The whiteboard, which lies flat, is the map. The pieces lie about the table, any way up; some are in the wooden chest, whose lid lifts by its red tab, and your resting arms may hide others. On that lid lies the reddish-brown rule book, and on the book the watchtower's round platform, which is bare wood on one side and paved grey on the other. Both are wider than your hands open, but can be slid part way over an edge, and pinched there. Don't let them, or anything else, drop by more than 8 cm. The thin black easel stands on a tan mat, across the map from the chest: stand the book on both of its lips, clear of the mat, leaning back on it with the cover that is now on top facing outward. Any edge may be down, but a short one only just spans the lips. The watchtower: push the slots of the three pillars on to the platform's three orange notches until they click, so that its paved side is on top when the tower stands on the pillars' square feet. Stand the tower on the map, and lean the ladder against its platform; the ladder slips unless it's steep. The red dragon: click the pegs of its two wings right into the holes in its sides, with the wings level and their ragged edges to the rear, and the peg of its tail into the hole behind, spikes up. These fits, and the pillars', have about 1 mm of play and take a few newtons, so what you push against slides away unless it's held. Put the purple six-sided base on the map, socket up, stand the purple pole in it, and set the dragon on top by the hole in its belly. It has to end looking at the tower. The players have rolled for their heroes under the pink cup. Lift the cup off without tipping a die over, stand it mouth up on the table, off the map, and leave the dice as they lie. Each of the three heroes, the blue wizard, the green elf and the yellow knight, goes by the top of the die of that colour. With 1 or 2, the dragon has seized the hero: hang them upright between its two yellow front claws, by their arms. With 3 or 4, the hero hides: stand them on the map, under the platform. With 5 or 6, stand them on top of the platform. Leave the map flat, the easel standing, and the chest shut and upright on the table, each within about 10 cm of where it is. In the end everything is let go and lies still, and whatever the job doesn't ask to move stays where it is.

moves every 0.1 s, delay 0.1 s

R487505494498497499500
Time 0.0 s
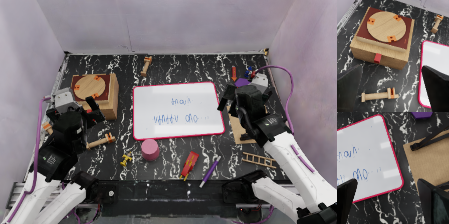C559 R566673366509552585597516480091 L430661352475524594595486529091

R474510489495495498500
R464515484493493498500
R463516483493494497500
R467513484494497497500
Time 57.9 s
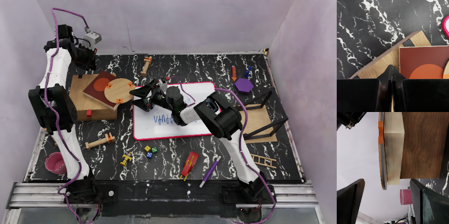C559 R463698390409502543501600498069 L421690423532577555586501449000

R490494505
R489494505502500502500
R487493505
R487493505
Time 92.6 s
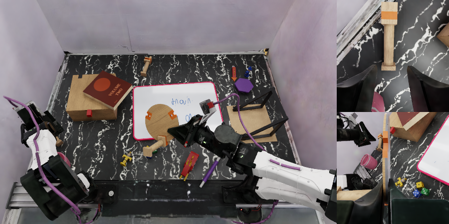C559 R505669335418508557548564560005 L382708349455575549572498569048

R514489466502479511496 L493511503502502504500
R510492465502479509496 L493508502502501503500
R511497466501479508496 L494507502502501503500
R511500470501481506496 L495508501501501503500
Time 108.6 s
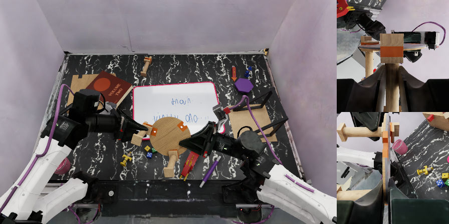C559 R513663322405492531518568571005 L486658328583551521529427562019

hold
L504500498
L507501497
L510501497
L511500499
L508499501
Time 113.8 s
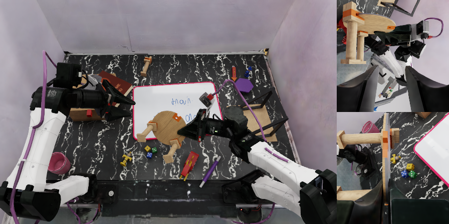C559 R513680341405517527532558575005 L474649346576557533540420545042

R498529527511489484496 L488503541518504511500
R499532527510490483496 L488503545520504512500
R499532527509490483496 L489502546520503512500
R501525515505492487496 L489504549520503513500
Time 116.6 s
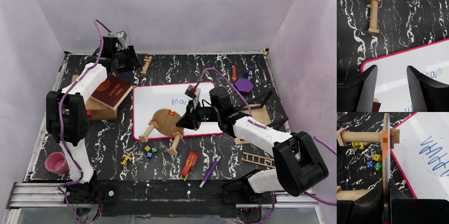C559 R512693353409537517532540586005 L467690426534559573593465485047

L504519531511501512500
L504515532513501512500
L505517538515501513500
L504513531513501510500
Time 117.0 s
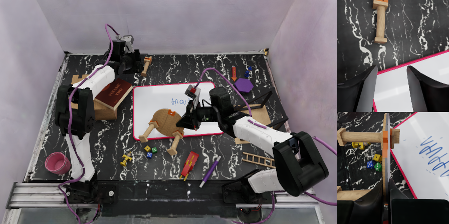C559 R512693353409537517532540586005 L468698431529559575595474484047

L504516530512501511500
L504515532513501512500
L504509531513501511500
L505512529512501510500
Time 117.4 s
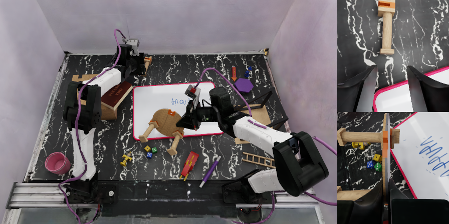C559 R512693353409537517532540586005 L469707438524557578597484482047

L505512525511501510500
L502502522510501507500
L503499521510501506500
L503498519509501506500
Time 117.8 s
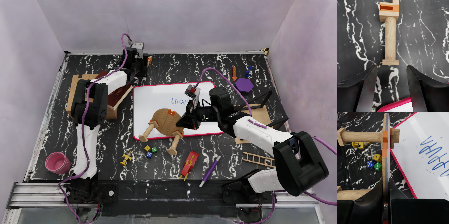C559 R512693353409537517532540586005 L470714443520556581598492481047

L503496519509501505500
L504498516508501505500
L504500515506501504500
L504498516506501503500
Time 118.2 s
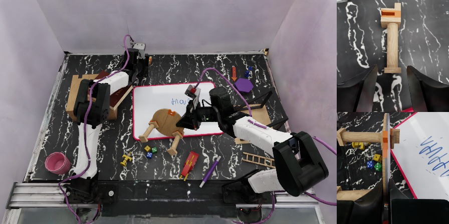C559 R512693353409537517532540586005 L470717446518553582598496481047

L504497518506501503500
L504497516505501502500
L504498515504501502500
L504499514504501502500
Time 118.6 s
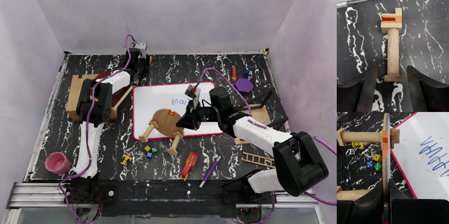C559 R512693353409537517532540586005 L471717449518552583598497481047

L503500512503501502500
L502500508503501502500
L502499505502501502500
L501498504502501502500
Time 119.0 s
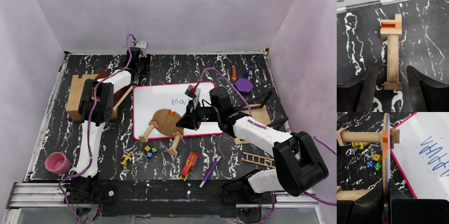C559 R512693353409537517532540586005 L472718451518551584598497481047

L501497504502501502500
L501497504502501502500
L501497504502501502500
L501499502
hold
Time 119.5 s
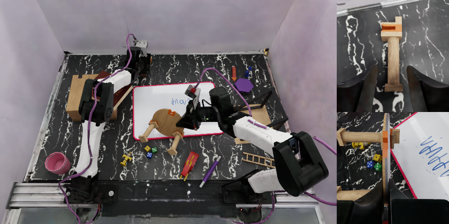C559 R512693353409537517532540586005 L472717452518550585598499480047

hold
hold
hold
hold
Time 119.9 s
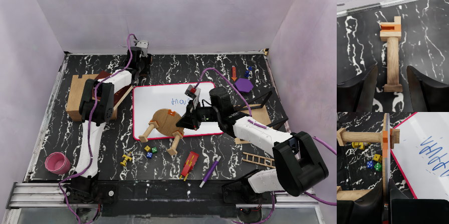C559 R512693353409537517532540586005 L472717452518550585598500479047

hold
hold
hold
hold
hold
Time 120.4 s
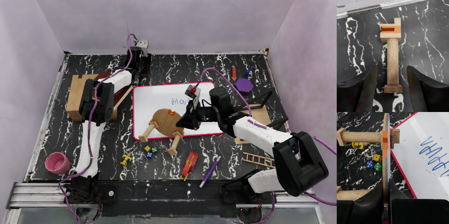C559 R512693354409537517532540586005 L472717453518550585598500479047

hold
L502506507
L504511513
L505513517
L503511511
L501508507
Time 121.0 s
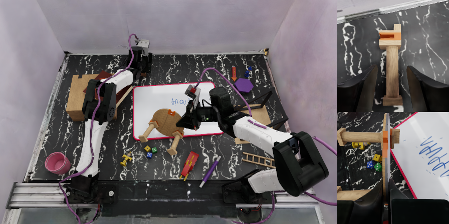C559 R512693354409537517532540586005 L473720457518548586598500479047

L501504506
L502502508
L501504506
L500507504497500501500
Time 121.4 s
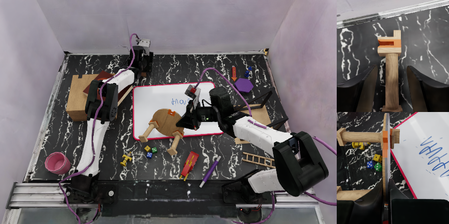C559 R512693354409537517532540586005 L474721460518547586598500479047

L500508503497500501500
L499506502497500501500
L499505502497500501500
L499505502497500501500
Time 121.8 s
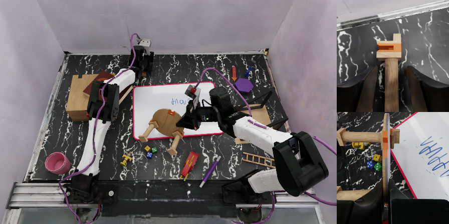C559 R512693354409537517532540586005 L474723462518547586598500479047

L499503501
L499503499497500501500
L498504497497500501500
L498502498
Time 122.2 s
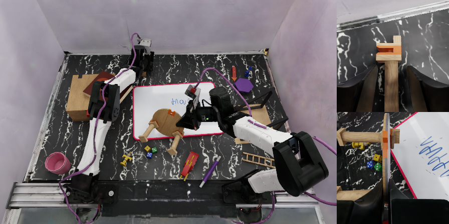C559 R512693354409537517532540586005 L475723463518548586598500479047

L498502498
L498502498
L498502498
L499501499
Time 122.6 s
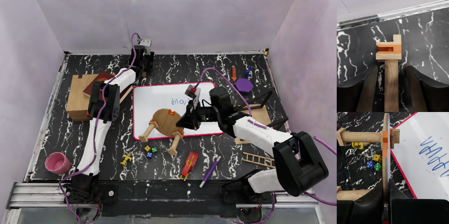C559 R512693354409537517532540586005 L475723462518549586598500479047

hold
hold
hold
hold
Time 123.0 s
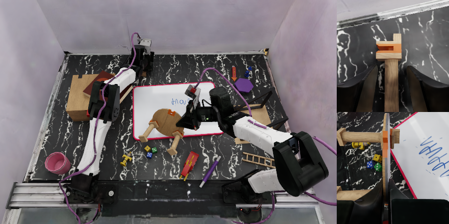C559 R512693354409537517532540586005 L475723462518550585598500479047

hold
L499501500500500500460
L499501500500500500460
L499500500500500500465
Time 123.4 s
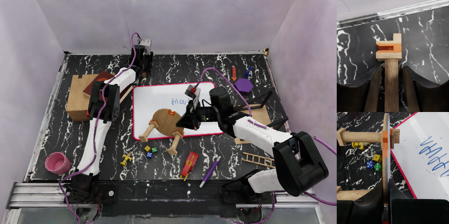C559 R512693354409537517532540586005 L475723462518550585598500479027

L500500500500500500482
L500500500500500500482
L500500500500500500482
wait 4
L500488500
L500475499
L502464493499500498490
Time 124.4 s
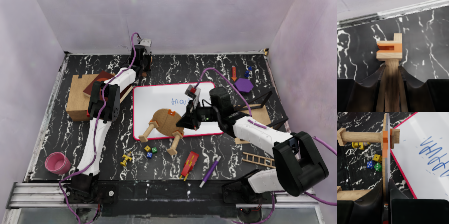C559 R512693354409537517532540586005 L474723462518550585598500479019

L504453487499499496490
L508448475497499491490
L513444465496498486490
L518443460495498482490
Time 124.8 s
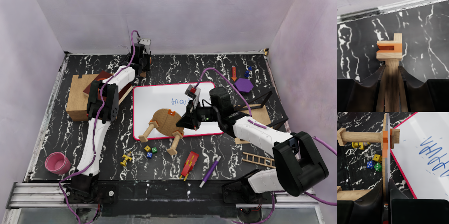C559 R512693354409537517532540586005 L473719456517555581598498481019

L523446458495498480490
L526453456494499479490
L526461453493499479490
L525463451492498478490
